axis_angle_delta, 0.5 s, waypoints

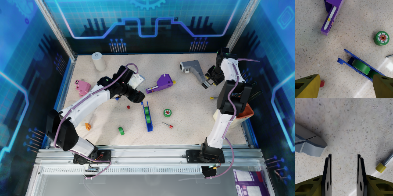R 437 -396 105, 19 -4 -98, -77 -63 -12, 40. L 295 55 188, 30 -46 -83, -71 -69 12, 61. Camera -164 -8 951, 49 1 -87, 0 -100 -2

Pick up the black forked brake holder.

right position: -3.8 7.3 3.9; rotation: 0.94 0.33 -0.08 14.2; gripper: 2.7
left position: -0.5 -1.1 2.8; rotation: -0.77 -0.59 -0.23 17.1; gripper: 6.2
